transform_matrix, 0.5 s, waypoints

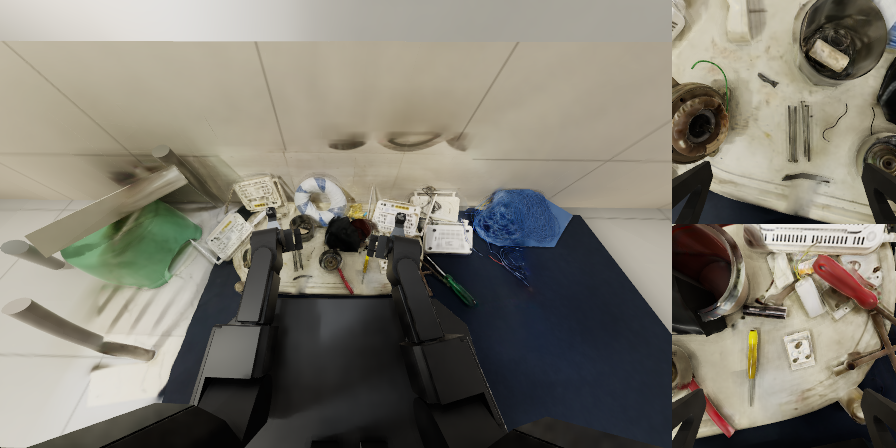R 457 -147 185, 36 -7 -93, -22 -98 -1, 99. L 486 210 174, 36 7 -93, 20 -98 0, 99. Base. Camera 219 23 759, 51 1 -86, 0 -100 0
right matrix: 0.906 -0.217 0.363 0.457 -0.204 -0.976 -0.074 -0.147 0.371 -0.007 -0.929 0.185; gripper: 0.099
left matrix: 0.910 0.200 0.364 0.486 0.186 -0.980 0.073 0.210 0.372 0.001 -0.928 0.174; gripper: 0.099
base: 0.000 0.000 0.000

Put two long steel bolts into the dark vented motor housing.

right matrix: 0.905 -0.215 0.368 0.457 -0.199 -0.977 -0.081 -0.148 0.377 0.000 -0.926 0.175
left matrix: 0.908 0.199 0.368 0.486 0.182 -0.980 0.080 0.211 0.377 -0.005 -0.926 0.164
